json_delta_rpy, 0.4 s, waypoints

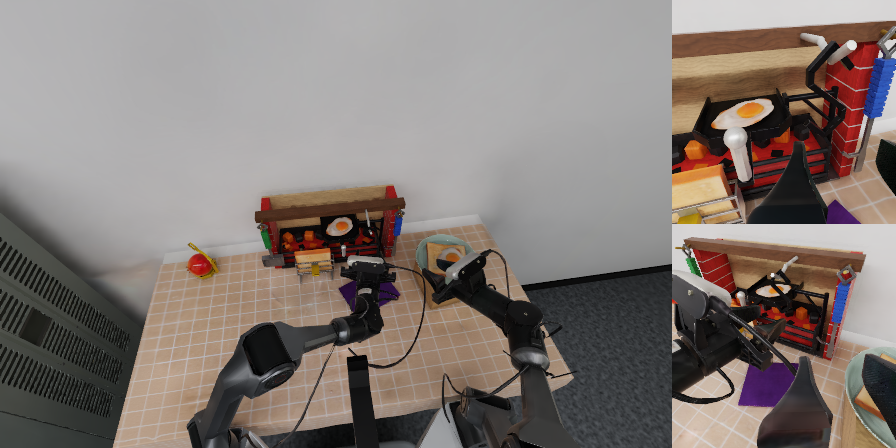R 281 -244 265, 82 46 -33, 48 -87 -1, 42. L 390 -104 195, 97 -21 -15, -22 -97 -5, 54. Camera -121 14 939, 65 -4 -76, -10 -99 -3

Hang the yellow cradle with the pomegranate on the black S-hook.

{"right": {"position": {"x": 0.4, "y": -0.4, "z": -0.3}, "rotation": {"roll": -0.5, "pitch": 0.5, "yaw": -0.1}}, "left": {"position": {"x": -6.9, "y": 40.1, "z": 82.3}, "rotation": {"roll": -19.4, "pitch": 4.6, "yaw": -13.6}, "grip": 0.57}}
